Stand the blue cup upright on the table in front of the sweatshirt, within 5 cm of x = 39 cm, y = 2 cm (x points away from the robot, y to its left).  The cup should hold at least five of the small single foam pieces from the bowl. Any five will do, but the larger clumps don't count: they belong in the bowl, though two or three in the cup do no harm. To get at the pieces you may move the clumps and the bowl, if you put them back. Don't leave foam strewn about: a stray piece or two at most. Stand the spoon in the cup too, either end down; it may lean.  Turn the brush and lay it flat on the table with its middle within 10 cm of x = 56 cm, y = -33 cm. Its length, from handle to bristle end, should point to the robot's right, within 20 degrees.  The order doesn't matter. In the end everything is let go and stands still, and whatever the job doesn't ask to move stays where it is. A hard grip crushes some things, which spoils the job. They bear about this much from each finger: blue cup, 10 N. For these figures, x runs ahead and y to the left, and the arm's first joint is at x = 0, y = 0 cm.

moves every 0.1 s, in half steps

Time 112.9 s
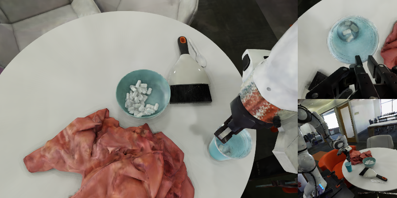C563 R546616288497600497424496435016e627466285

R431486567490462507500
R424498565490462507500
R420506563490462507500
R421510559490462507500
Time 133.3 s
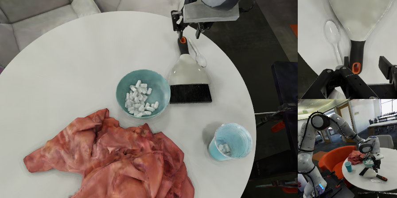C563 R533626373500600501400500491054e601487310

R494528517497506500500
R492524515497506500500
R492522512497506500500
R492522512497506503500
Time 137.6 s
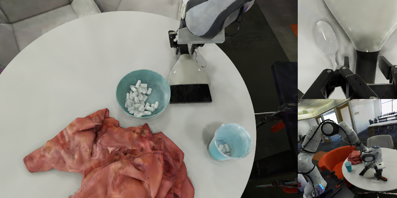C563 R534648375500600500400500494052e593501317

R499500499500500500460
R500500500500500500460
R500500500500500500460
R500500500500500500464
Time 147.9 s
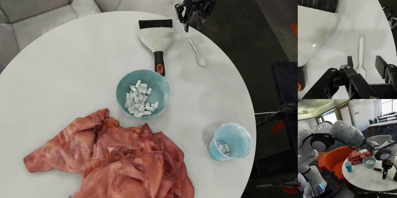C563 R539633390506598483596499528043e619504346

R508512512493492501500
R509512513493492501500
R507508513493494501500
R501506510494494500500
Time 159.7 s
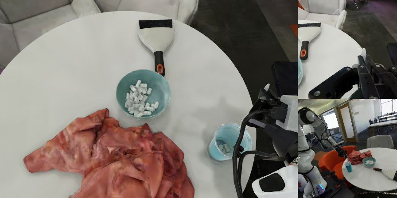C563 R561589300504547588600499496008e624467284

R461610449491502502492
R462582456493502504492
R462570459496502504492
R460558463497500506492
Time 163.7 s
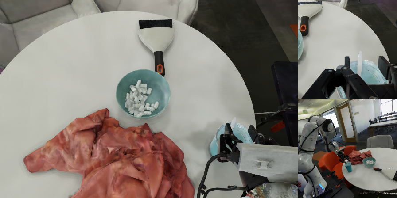C563 R555614291505550586600500495052e596486293

R500504497500500500510
R500504497
R500504497
hold
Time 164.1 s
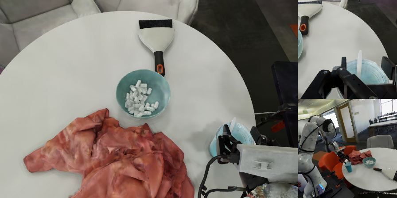C563 R556614290504550586600500495062e596486293

hold
hold
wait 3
R496488481
R497476462
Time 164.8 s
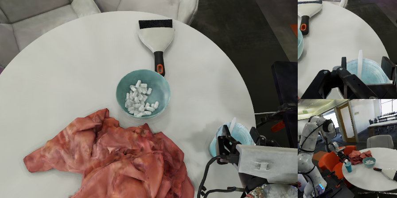C563 R555614290504550586600500495062e595486292

R498452439
R502430422
R505400438
R504378463
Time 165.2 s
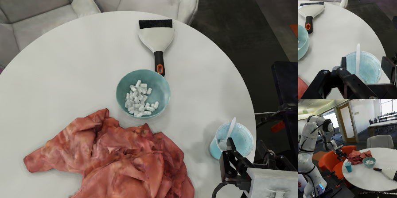C563 R554607280504550586600501495062e597484288

R506362489
R505352506
R508388514
R512426519
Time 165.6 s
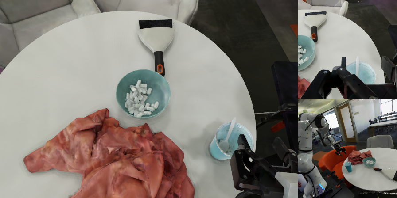C563 R553590277504550586600502494062e608476285

R516464518
R521488516499498493500
R519498512497500494500
R518498511497500494500
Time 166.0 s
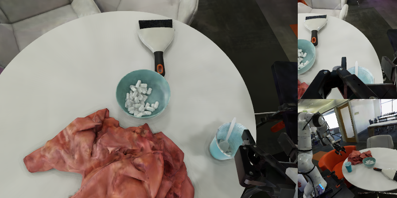C563 R553587278504549587600502494062e611473284

R512496508
R507494505
R501494501
R500496500
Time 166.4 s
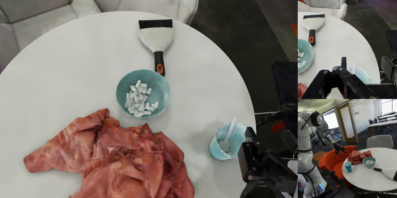C563 R555587279505550586600500494062e613472284

hold
hold
hold
hold
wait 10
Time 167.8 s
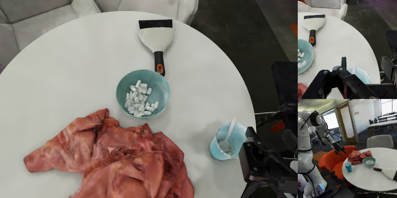C563 R555587279505550586600500495062e614472284

hold
hold
hold
hold
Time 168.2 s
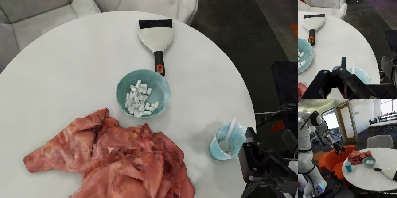C563 R555587279505550586600500495062e614472284

hold
hold
hold
hold
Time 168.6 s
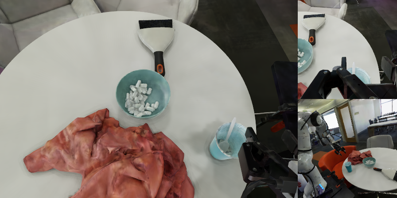C563 R555587279505550586600500495062e614472284

done
